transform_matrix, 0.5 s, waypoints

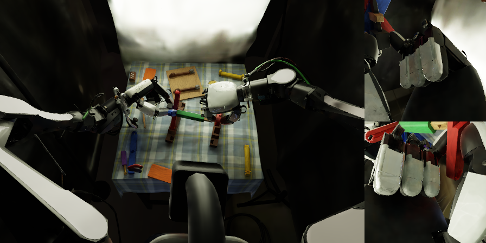R 381 -85 92, -54 13 -83, -20 -98 -3, 12, tips 45 91 65, 45 53 70, 24 75 6, 38 73 -9, 50 73 -26. L 426 79 97, -24 -97 7, 97 -24 4, 16, tips 39 -93 70, 39 -50 72, 23 -73 11, 38 -73 -4, 48 -73 -18. Camera -12 25 755, 50 1 -86, 3 -100 1
right matrix: 0.818 -0.203 -0.537 0.381 -0.156 -0.979 0.133 -0.085 -0.553 -0.025 -0.833 0.092; gripper: 0.012; thumb: 0.045 0.091 0.065; index: 0.045 0.053 0.070; middle: 0.024 0.075 0.006; ring: 0.038 0.073 -0.009; little: 0.050 0.073 -0.026
left matrix: 0.024 0.970 -0.244 0.426 -0.075 -0.241 -0.968 0.079 -0.997 0.041 0.067 0.097; gripper: 0.016; thumb: 0.039 -0.093 0.070; index: 0.039 -0.050 0.072; middle: 0.023 -0.073 0.011; ring: 0.038 -0.073 -0.004; little: 0.048 -0.073 -0.018

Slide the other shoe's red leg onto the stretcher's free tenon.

right matrix: 0.764 -0.227 -0.604 0.386 -0.146 -0.973 0.181 -0.090 -0.628 -0.050 -0.776 0.096; gripper: 0.000
left matrix: 0.025 0.969 -0.245 0.426 -0.080 -0.242 -0.967 0.078 -0.997 0.044 0.071 0.098; gripper: 0.000
